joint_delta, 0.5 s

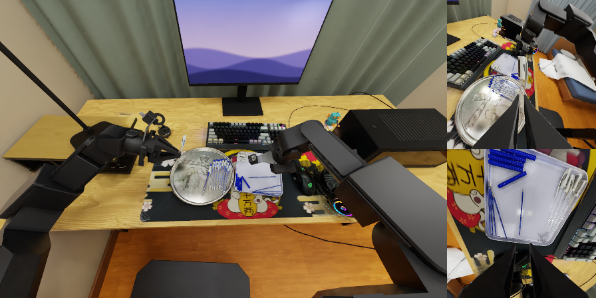R joints -115 48 119 -74 -72 73 55, 587 -338 82, 10 -2 -99, 99 12 10, 23. L joints 73 -30 -55 94 107 -10 -59, 560 -13 197, 0 -93 -38, -92 -15 37, 7. Torso joints 197. Base. Camera 298 -163 594, 58 2 -81, 4 -100 0

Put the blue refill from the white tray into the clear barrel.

R543496487537444503550501 L500500500500500500500493 B500500500
